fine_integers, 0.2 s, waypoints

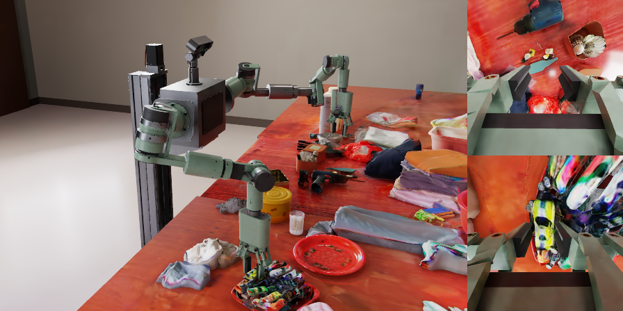R 507 -553 53, 0 0 -100, 96 -27 0, 34. L 572 450 215, 0 0 -100, -96 28 0, 43. Base. Camera 909 -1716 874, -35 87 -34, 93 37 0
50695,-55337,5281,25015,18968,-6,3440,57238,44986,21451,18875,-25044,-4,4275,0,0,0

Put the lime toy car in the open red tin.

50881,-55263,5281,24894,19060,34,0,57200,44926,21388,19100,-24970,-71,4376,0,0,8
